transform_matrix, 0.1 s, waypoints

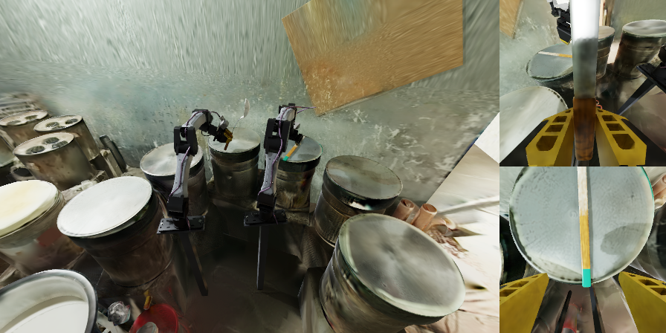R 392 -401 1008, 32 -25 -92, -61 -79 0, 94. L 422 -52 1032, -16 -89 -43, -97 22 -8, 23. Camera -600 -64 1601, 79 -8 -61, -10 -100 0
right matrix: 0.724 -0.612 0.317 0.392 -0.561 -0.791 -0.245 -0.401 0.401 0.000 -0.916 1.008; gripper: 0.094
left matrix: -0.165 -0.973 -0.163 0.422 -0.400 0.217 -0.890 -0.052 0.901 -0.082 -0.425 1.032; gripper: 0.023

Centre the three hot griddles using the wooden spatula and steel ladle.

right matrix: 0.726 -0.609 0.320 0.392 -0.556 -0.793 -0.247 -0.401 0.405 0.001 -0.914 1.008
left matrix: -0.153 -0.977 -0.151 0.422 -0.412 0.202 -0.889 -0.048 0.898 -0.074 -0.433 1.035; gripper: 0.000
